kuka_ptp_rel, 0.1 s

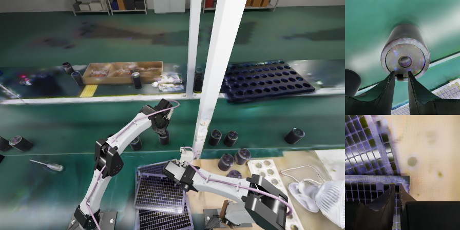R joints 59 81 43 -37 28 63, 178 -116 42, 52 -4 -85, -13 -99 -3, 5. L joints -38 137 134 -66 -5 -12, 411 -5 103, 34 -16 -93, -43 -90 0, 17. Camera -56 -66 852, 62 0 -78, -2 -100 -1

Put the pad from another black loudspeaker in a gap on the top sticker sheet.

R: PTP_REL {A1 0.07, A2 0.42, A3 -0.12, A4 0.10, A5 0.39, A6 -0.01}
R: GRIP(1.9)
L: PTP_REL {A1 0.02, A2 0.00, A3 -0.01, A4 0.06, A5 0.33, A6 -0.02}
L: GRIP(0.7)
